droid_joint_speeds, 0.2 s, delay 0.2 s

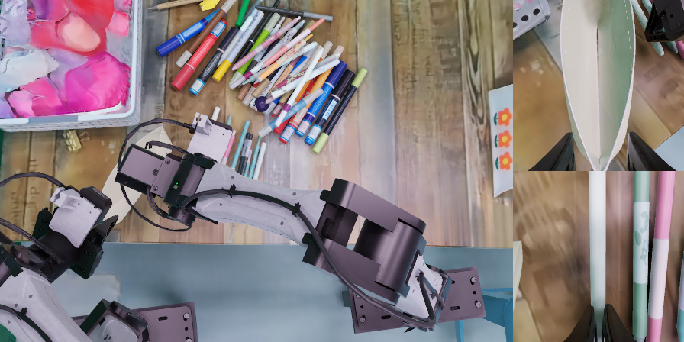R joints 60 115 77 -42 15 84, 238 100 25, 31 3 -95, -40 -90 -15, 8. L joints 45 60 30 -57 45 84, 184 242 86, 53 -48 -70, -66 -75 1, 34. Camera 38 24 1044, 19 -2 -98, -12 -99 0

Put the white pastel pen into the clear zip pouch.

[-0.42, 0.19, 1.20, -1.06, -1.20, 0.06, 1.00, 0.00, 0.00, 0.00, 0.00, 0.00, 0.00, 0.76]
